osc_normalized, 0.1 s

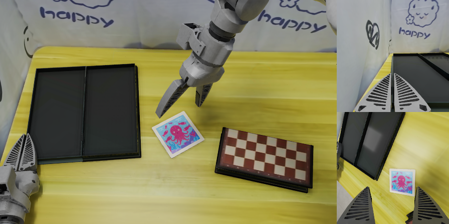R 484 -32 123, -21 32 -92, 50 -78 -38, 118. L 426 388 26, 97 14 -21, 13 -99 -4, 4. Camera 35 -16 861, 51 2 -86, 3 -100 0

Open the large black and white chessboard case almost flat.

[0.000, 0.000, 0.000, 0.000, 0.000, 0.000, -0.99, 0.000, 0.000, 0.000, 0.000, 0.000, 0.000, 1.00]
